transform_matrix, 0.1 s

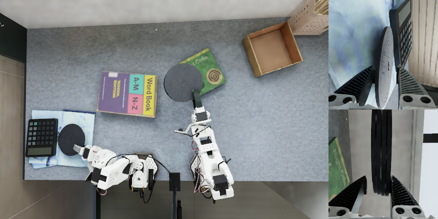R 227 -72 135, 98 19 -3, 4 -4 100, 17. L 59 344 49, 23 89 -40, 16 37 92, 20. Camera 158 -12 725, 4 6 -100, -2 -100 -6
right matrix: -0.190 0.035 0.981 0.227 0.981 -0.040 0.191 -0.072 0.046 0.999 -0.027 0.135; gripper: 0.017
left matrix: -0.961 0.159 0.226 0.059 0.270 0.370 0.889 0.344 0.057 0.915 -0.399 0.049; gripper: 0.020

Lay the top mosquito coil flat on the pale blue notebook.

right matrix: -0.190 0.036 0.981 0.227 0.981 -0.040 0.192 -0.072 0.046 0.999 -0.027 0.135; gripper: 0.000
left matrix: -0.960 0.181 0.215 0.060 0.276 0.458 0.845 0.346 0.054 0.870 -0.489 0.043; gripper: 0.040
